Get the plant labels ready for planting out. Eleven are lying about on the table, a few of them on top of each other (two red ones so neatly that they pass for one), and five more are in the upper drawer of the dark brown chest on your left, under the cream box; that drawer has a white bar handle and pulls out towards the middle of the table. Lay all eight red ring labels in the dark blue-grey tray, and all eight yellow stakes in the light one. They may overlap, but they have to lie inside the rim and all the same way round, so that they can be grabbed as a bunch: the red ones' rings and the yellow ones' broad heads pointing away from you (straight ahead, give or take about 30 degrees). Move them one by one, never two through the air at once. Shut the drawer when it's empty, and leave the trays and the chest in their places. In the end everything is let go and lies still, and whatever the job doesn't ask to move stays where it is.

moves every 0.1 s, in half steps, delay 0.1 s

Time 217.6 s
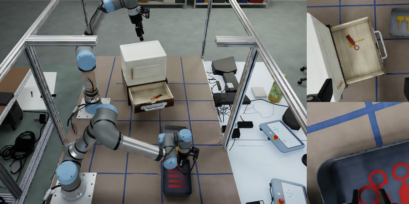C543 R542864486500600500470500405028 L478706625526597500498500400087

R498506500
R498506500
R498504500
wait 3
R500502496500498500490
R502508486500488500490
R503516472500476500490
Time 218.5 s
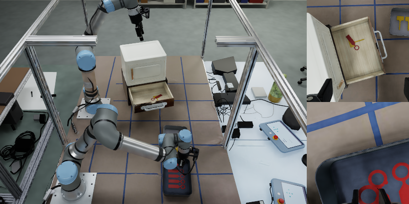C543 R542865486499600501471500404028 L478706625526597500498500400087

R505524456500462500490
R504532442500450500490
R504536432500442498490
R504536430500442498490
R502532436500446498490
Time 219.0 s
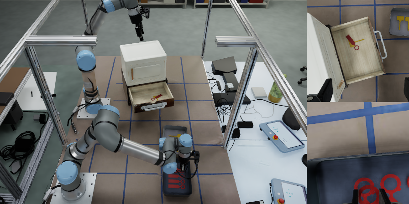C543 R542869480500600500490500400028 L478706625526597500498500400087

R501526450500458500490
R501516466500472500490
R501510480500484500490
R502504490500492500490
R500502496
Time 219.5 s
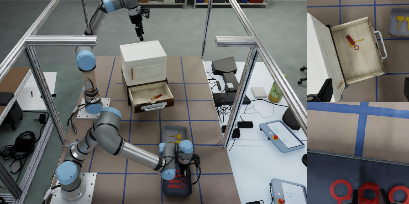C543 R542872473500600500510500401028 L478706625526597500498500400087

hold
hold
hold
R500500500500500500540
R502500500500500500540
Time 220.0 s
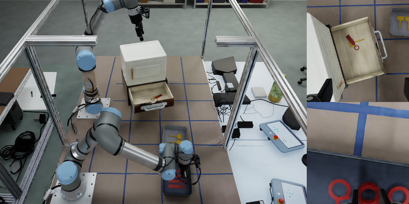C543 R542872472500600500511501401028 L478706625526597500498500400087

R502486500500500500540
R502474500500500500540
R502464500500500500540
R502452500500500498537
R502446500500500498523
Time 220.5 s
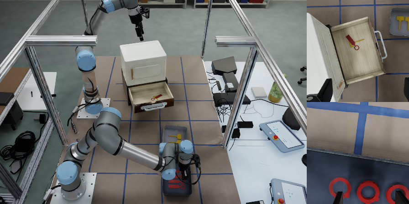C543 R542871472499600501511501401066 L478706625526597500498500400087

R502444500500500498520
R502444500500500498511
R502448500
R502460500
R502472500
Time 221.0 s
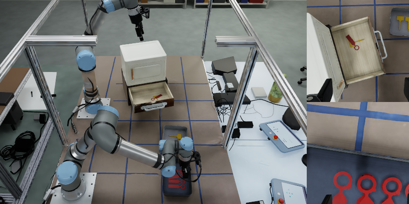C543 R542864472500600500511501401088 L478706625526597500498500400087

R502482500
R504488500
R502492500
R502494500
hold
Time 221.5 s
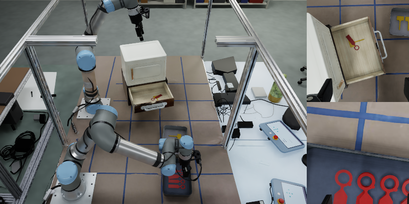C543 R542861472500600500511500401088 L478706625526597500498500400087

hold
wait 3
R504498510
R515490540500496500500
R531476589500490500500
R542462651500484498500
